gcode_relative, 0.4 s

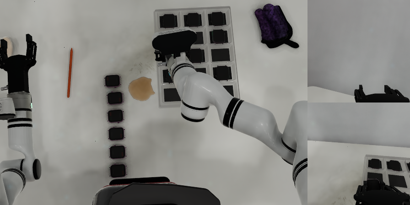R 483 -72 58, 65 10 -76, 13 -99 -2, 36. L 484 317 141, 100 7 -1, 7 -98 19, 62. Camera 96 -9 1033, 23 -1 -97, -6 -100 0

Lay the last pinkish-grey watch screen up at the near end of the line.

T1 G91 G1 X-52.0 Y7.6 Z-0.5 A1.5 B0.1 C10.8 S24.5
